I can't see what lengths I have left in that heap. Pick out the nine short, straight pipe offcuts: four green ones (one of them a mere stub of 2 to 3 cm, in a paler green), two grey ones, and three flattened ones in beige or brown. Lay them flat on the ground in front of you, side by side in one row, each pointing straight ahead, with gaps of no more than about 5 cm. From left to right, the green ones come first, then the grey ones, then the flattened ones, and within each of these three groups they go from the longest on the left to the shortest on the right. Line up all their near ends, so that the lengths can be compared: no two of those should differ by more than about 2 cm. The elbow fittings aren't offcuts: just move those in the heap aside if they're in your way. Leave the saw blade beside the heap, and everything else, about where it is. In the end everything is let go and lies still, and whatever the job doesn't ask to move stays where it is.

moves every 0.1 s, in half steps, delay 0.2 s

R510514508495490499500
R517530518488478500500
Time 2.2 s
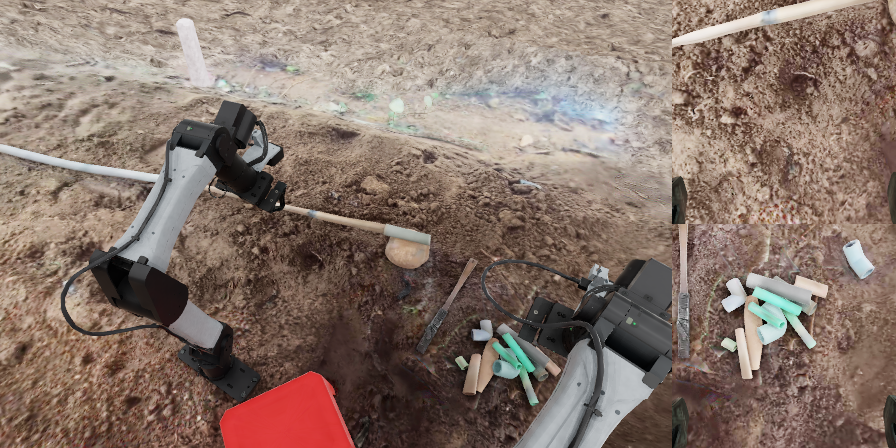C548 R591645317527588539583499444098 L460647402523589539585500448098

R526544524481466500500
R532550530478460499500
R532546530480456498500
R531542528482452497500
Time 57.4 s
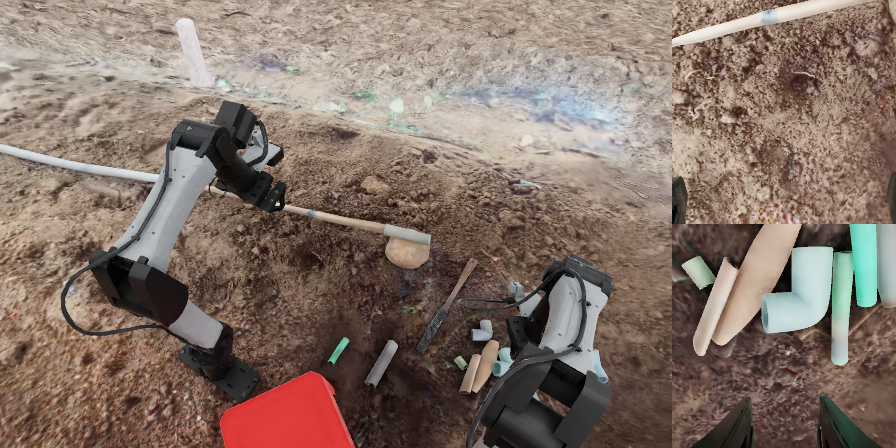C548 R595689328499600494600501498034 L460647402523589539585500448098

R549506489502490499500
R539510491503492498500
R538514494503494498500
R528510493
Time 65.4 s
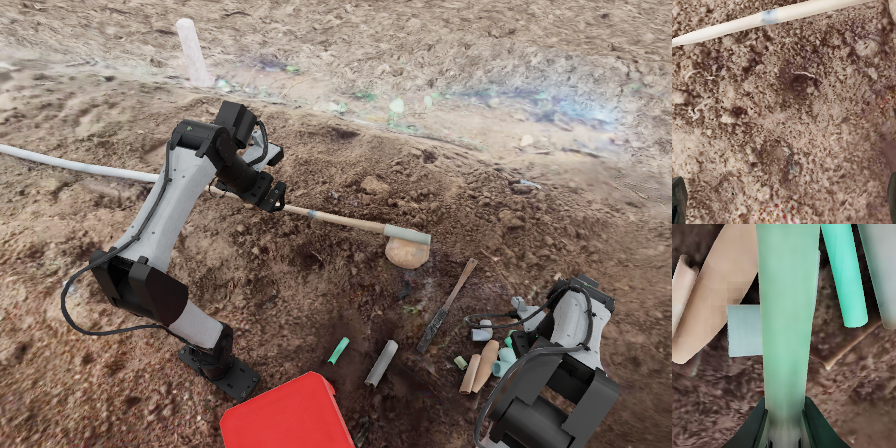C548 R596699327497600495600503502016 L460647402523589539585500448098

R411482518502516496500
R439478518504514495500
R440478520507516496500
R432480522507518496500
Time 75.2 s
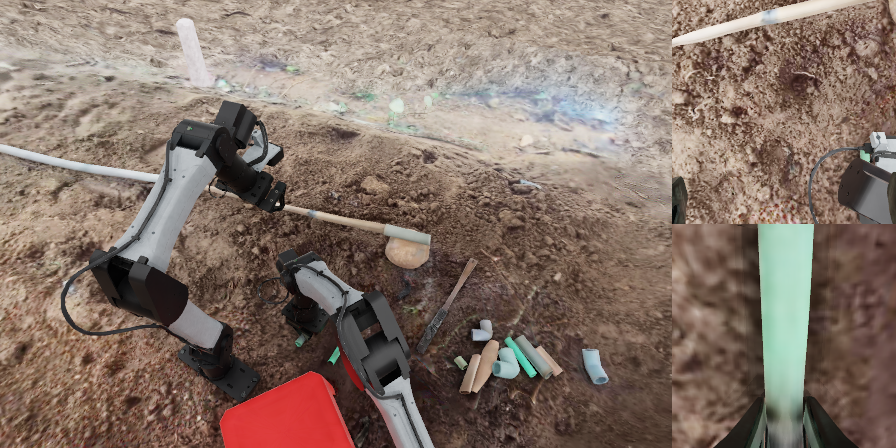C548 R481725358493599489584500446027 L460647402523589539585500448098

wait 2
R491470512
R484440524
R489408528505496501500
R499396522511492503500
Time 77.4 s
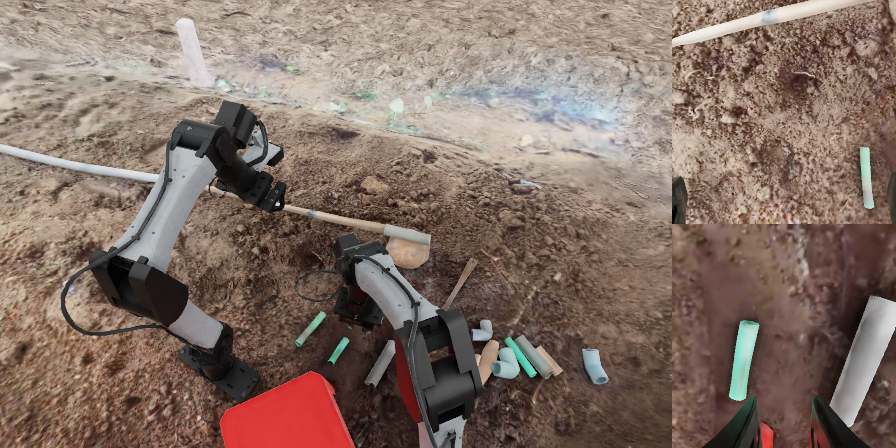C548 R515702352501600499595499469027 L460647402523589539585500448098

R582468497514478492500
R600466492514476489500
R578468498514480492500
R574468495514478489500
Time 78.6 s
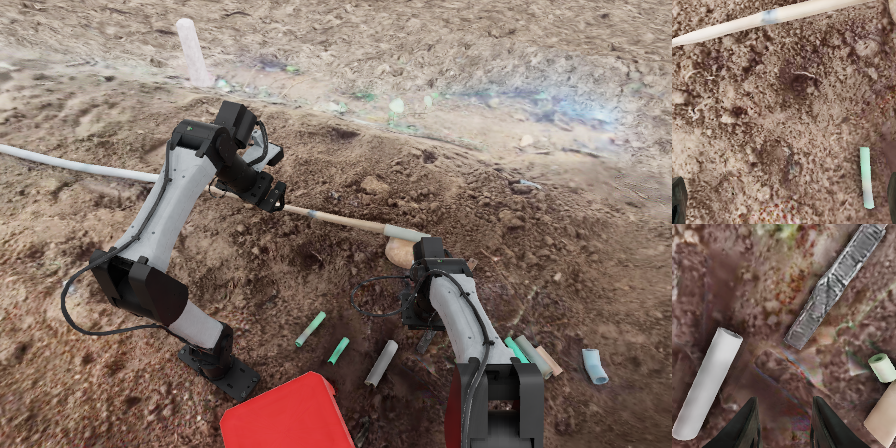C548 R550694349506599515600495492027 L460647402523589539585500448098

R572474487511476491500
R589470484514476492500
R563474488510478494500
R558474488510476494504
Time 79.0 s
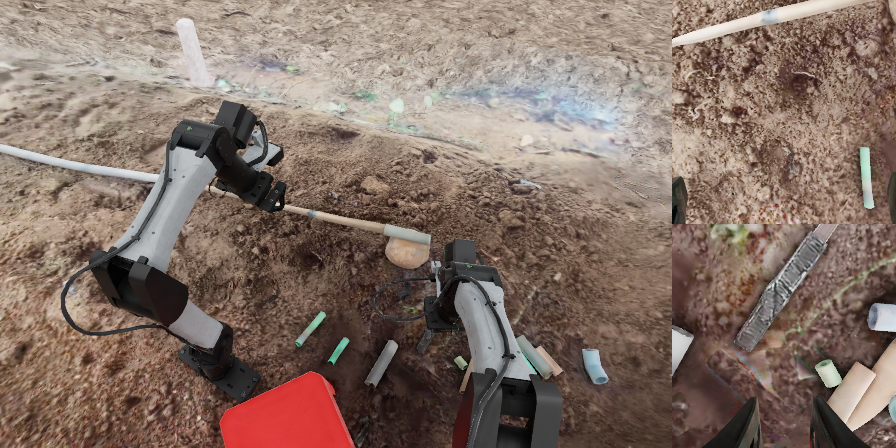C548 R562692348509598520600491500027 L460647402523589539585500448098

R566474489512476493500
R585468486515476494500
R558472488510480494500
R556470492512478493500
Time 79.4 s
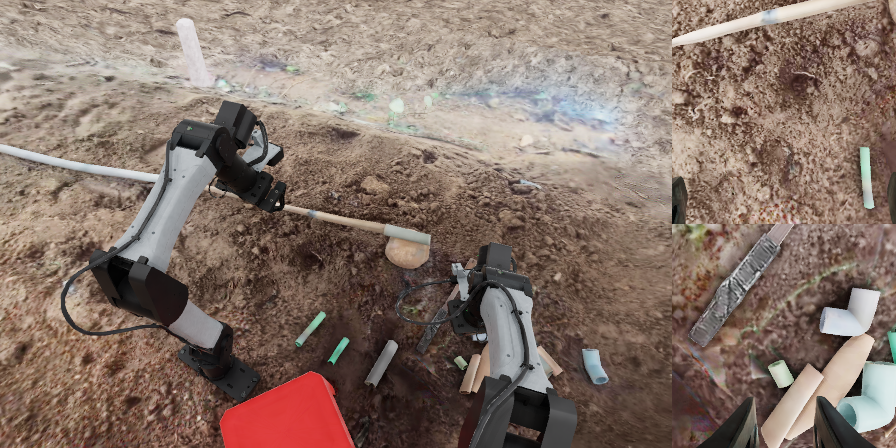C548 R575690346509596525599489508030 L460647402523589539585500448098

R565466496515476494500
R585462494516476492500
R592464498517476490500
R592470506517474490500
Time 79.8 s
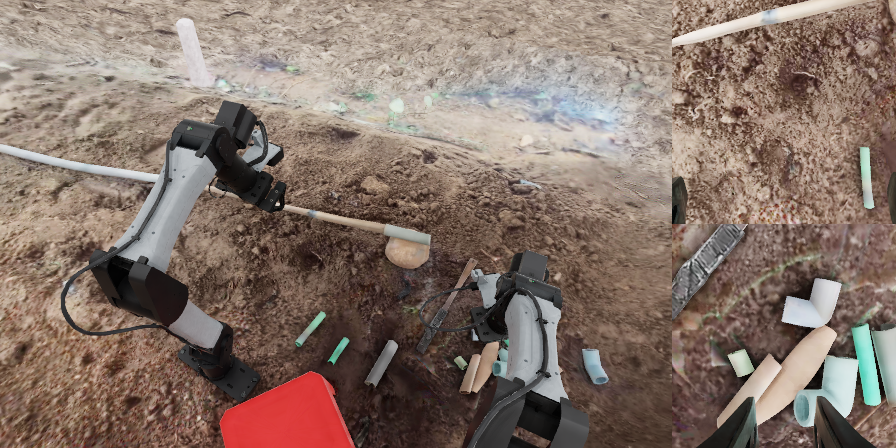C548 R583689343508596527598488514030 L460647402523589539585500448098

R576480506512476493500
R573492505510480494500
R569498510510484494500
R559498509510488497500
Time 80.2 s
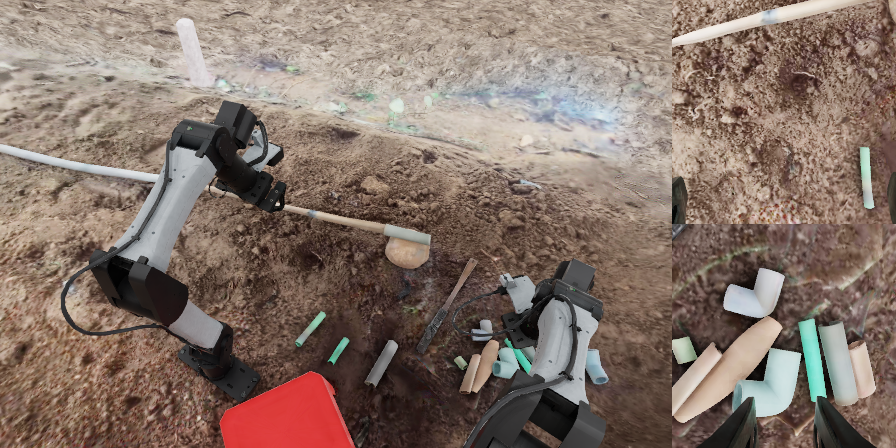C548 R597688342508594532597485521030 L460647402523589539585500448098

R546504510508492498500
R538506512509494495500
R533508513507496496500
R525504506505496497500
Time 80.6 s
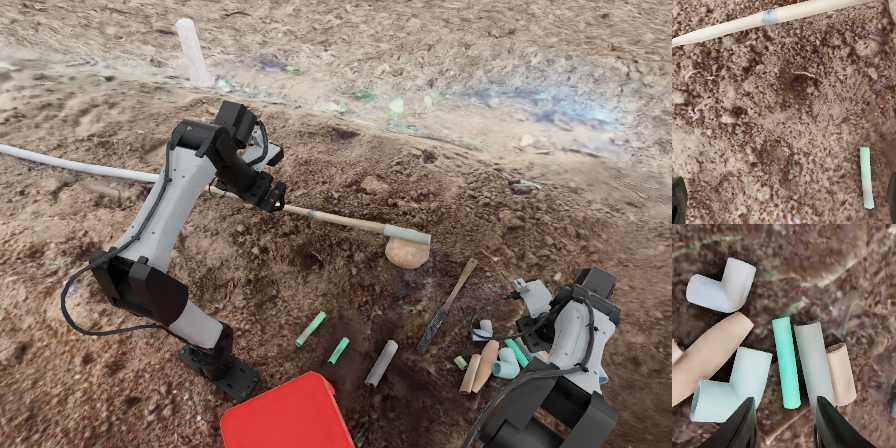C548 R604691342507594534596484524030 L460647402523589539585500448098

R518506503
R516506504
R513510502
R510518497
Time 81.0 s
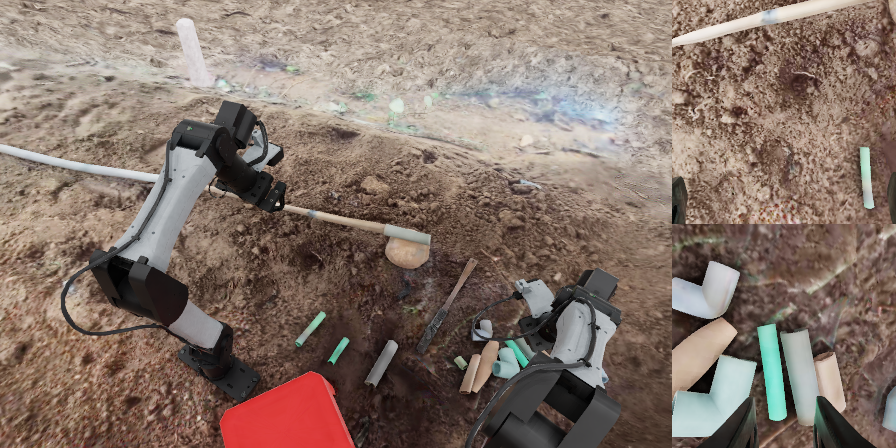C548 R607693344508593536595482525030 L460647402523589539585500448098

R508516493
R506518494
R507520496
R506516494
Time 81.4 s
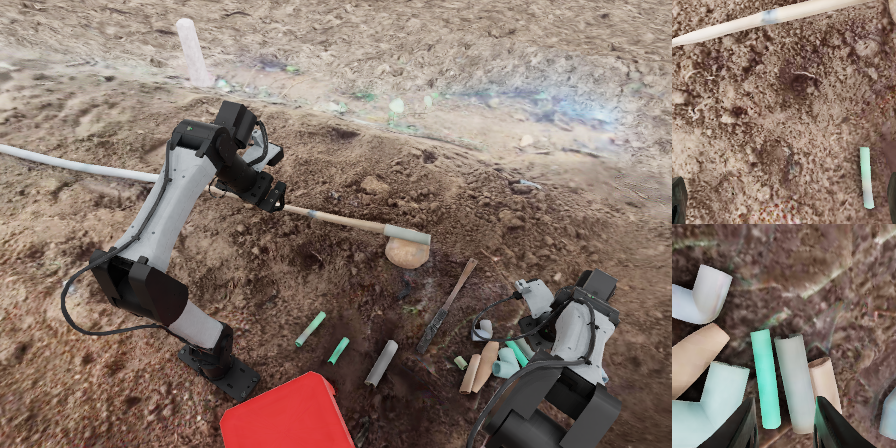C548 R608695345509593537595481526030 L460647402523589539585500448098

R504512491
R505506492
R505504492
R505504492
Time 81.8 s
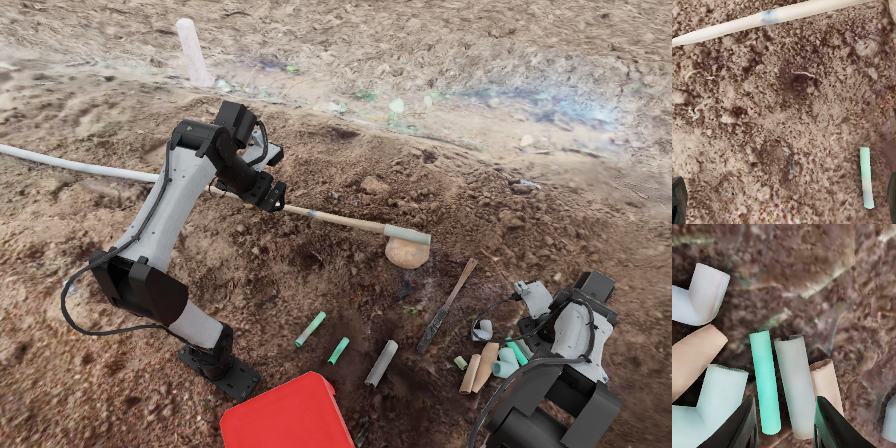C548 R608697345509593536595481526030 L460647402523589539585500448098

R505504492
R505504492
R505504492
R504502495
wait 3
R507512484492498502500
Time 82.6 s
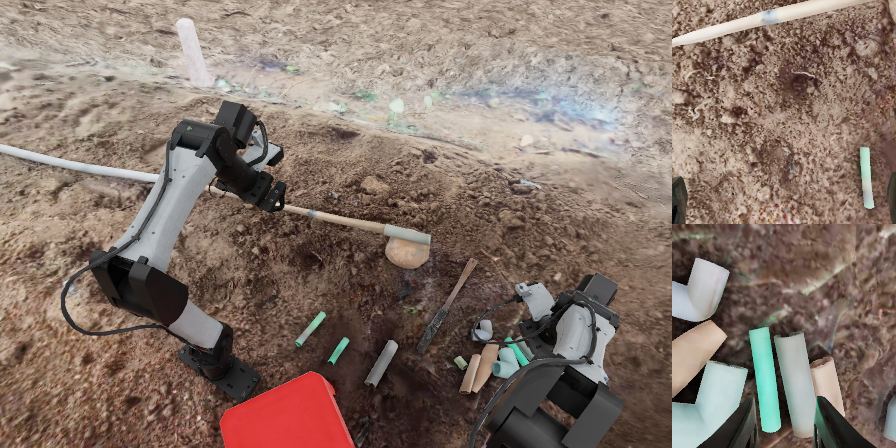C548 R608697344508593537595482526030 L460647402523589539585500448098

R514522468484498505500
R518538452470494509500
R526542450465490507500
R533548466462488502500
R533550478462486499500
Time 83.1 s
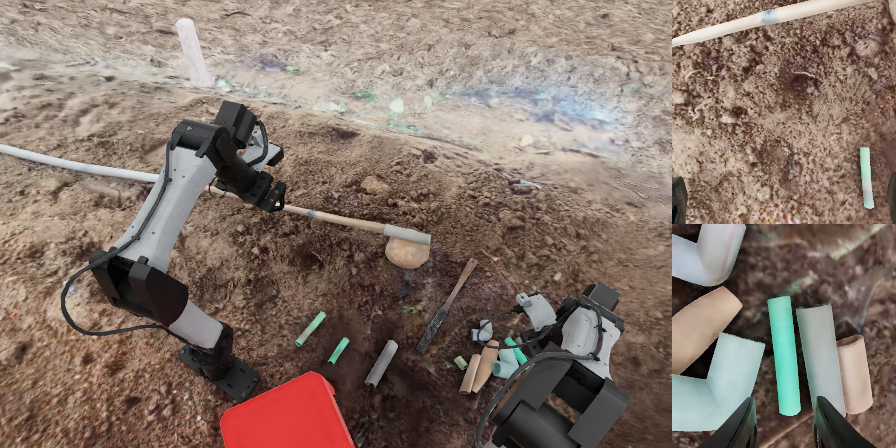C548 R608703338500597526596493529030 L460647402523589539585500448098

R526534489472488496500
R520528498484492493500
R517520506492494491500
R514522508493496492500
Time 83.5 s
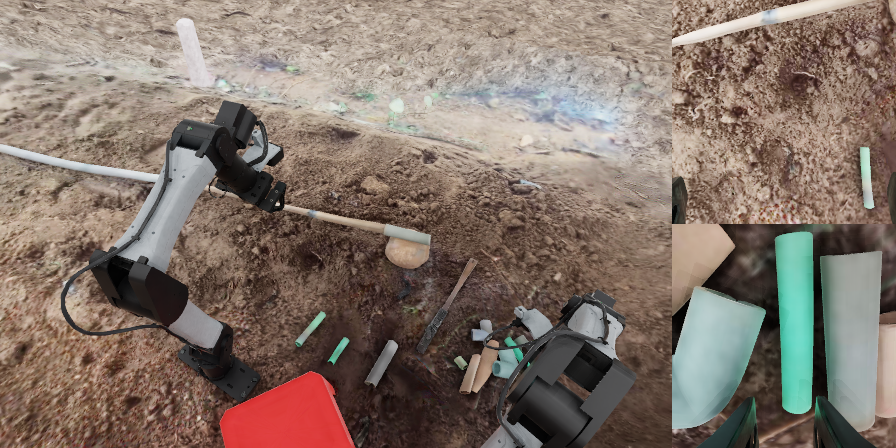C548 R610714333493599508594504534030 L460647402523589539585500448098

R510520506494496494500
R508518505496498493500
R504516507497498495500
R499518503495498496500
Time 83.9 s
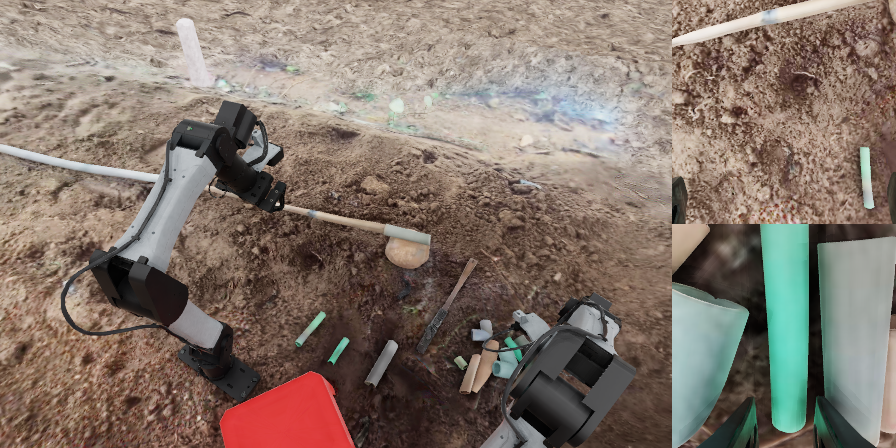C548 R612718333495600505594503535030 L460647402523589539585500448098

R496522500495498499500
R495520499495498499500
R496518500495498499500
R496520500
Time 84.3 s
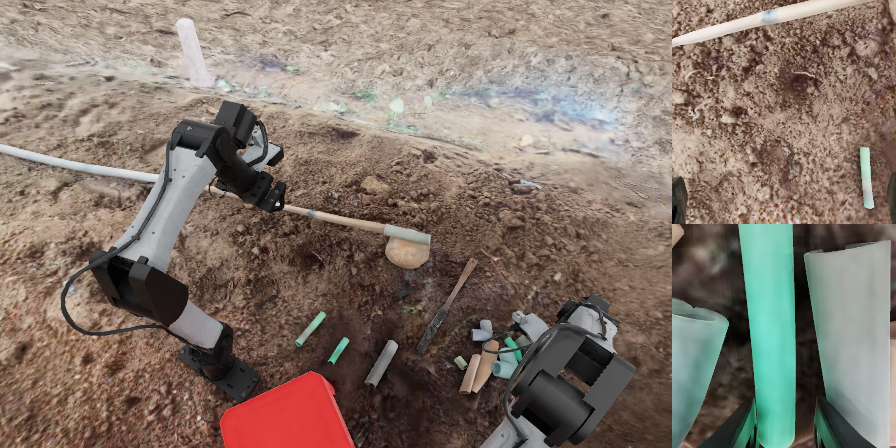C548 R613720334496600506594502535030 L460647402523589539585500448098

R496518500
R494518501495498499500
R493518500495498499500
R495518499495498499500
R493518500495498499500
R493518500495498499500
R493518500495498499500
R493518500495498499500
R493518500495498499500
R493518500495498499494
R493518500495498499494
R492516498495496499488
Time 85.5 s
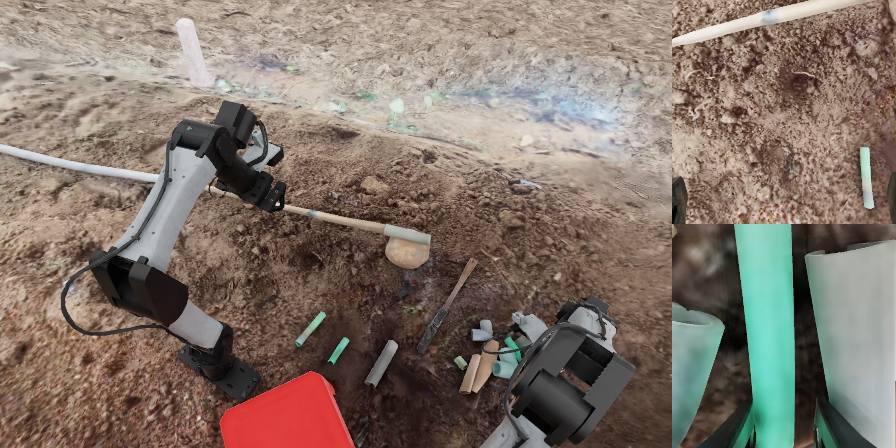C548 R613721334496600506594501535028 L460647402523589539585500448098

R491516496493496500488
R491516496493498500489
R491514496493498500490
R491514496493498500494
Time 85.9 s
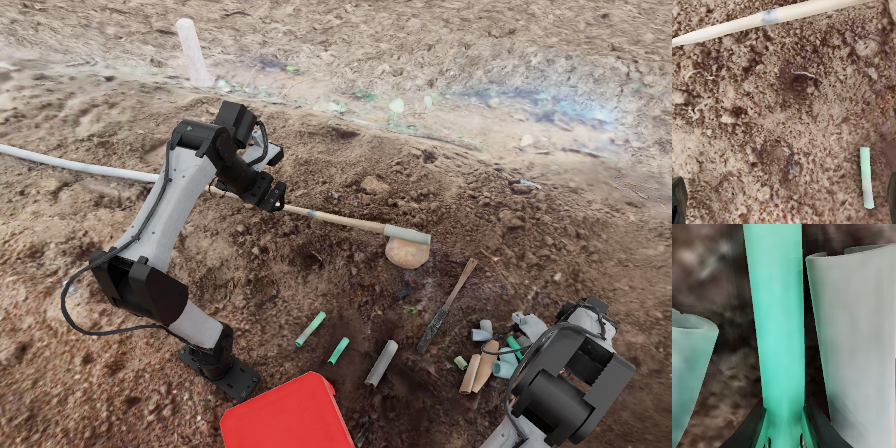C548 R613721334497600507594501535017 L460647402523589539585500448098

R491514496493498500494
R491514496493498500494
R491516496493498500504
R491514496493498500500
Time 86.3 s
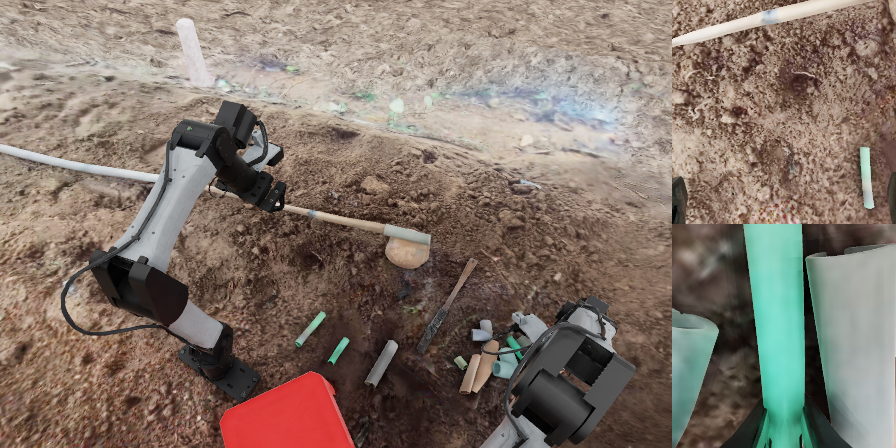C548 R613721334497600507594501535017 L460647402523589539585500448098

R491514496494498501500
R491514496494498501500
R489514497494496501500
R491514496494498501500
R491514496493498500500
R500486507493498500500
R510458517493498500500
R512424521
R519394524503498493500
R499376517506504490500
R479364515507508489500
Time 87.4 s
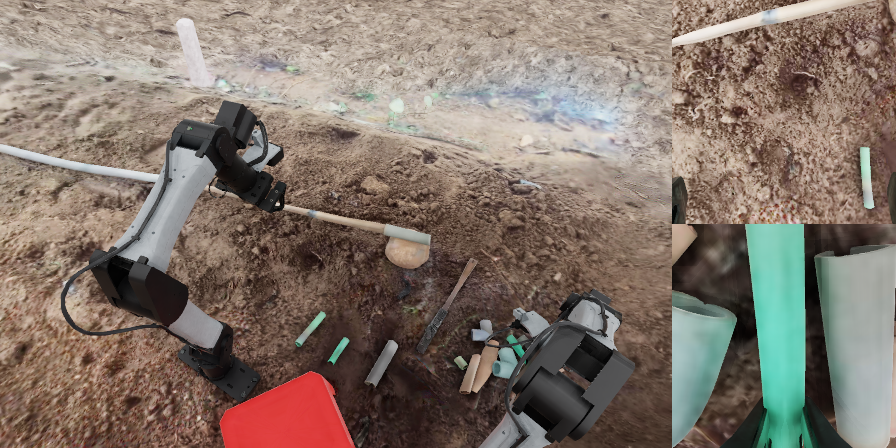C548 R613716334493600501593507535017 L460647402523589539585500448098

R453384519508512486500
R441410526510516485500
R426440516506520487500
R441466503500518493500
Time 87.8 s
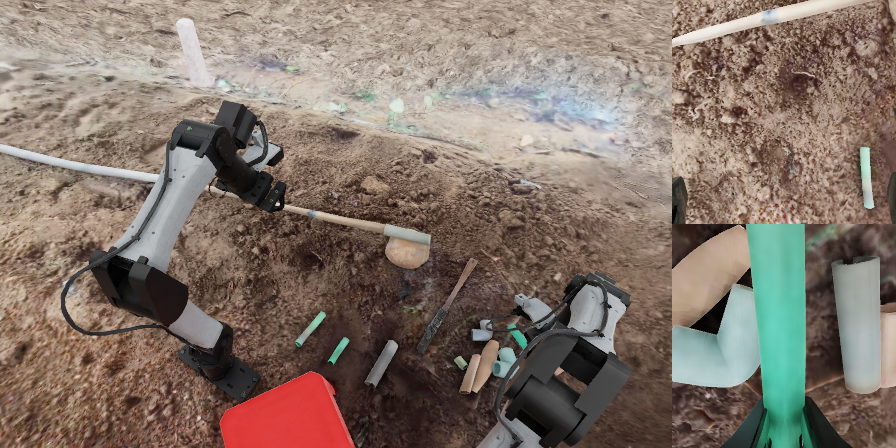C548 R606701336494600502594505533017 L460647402523589539585500448098

R443476502500520493500
R438480505500522493500
R420480506503524493500
R442474509505520492500
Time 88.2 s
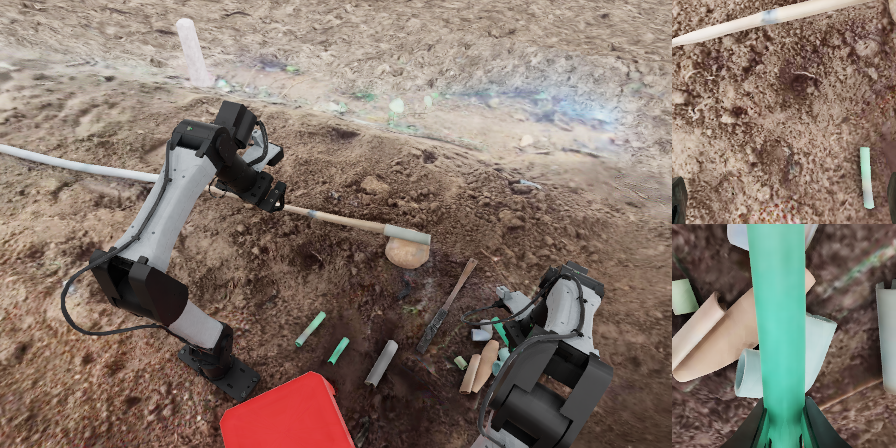C548 R594701336494600499596506526017 L460647402523589539585500448098

R442474509505524492500
R436478510503526493500
R420480510503526493500
R443478511505522492500
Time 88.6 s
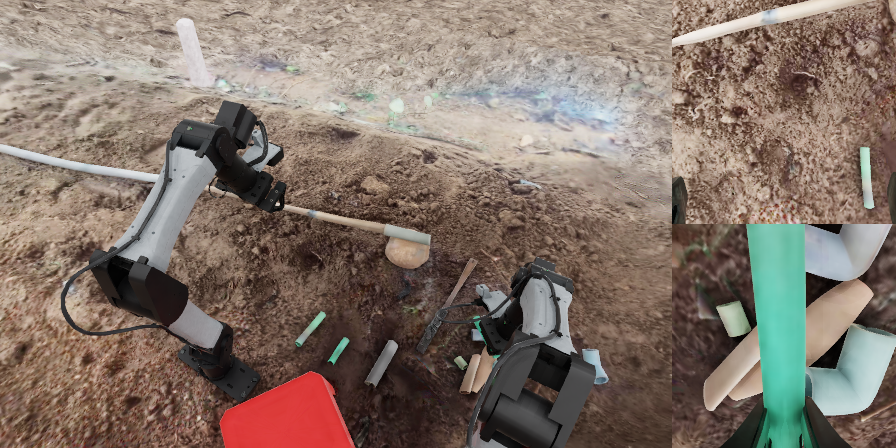C548 R584701337494600499598506519017 L460647402523589539585500448098

R443478511505526492500
R437480512505528492500
R421482512503528493500
R443478511506524494500
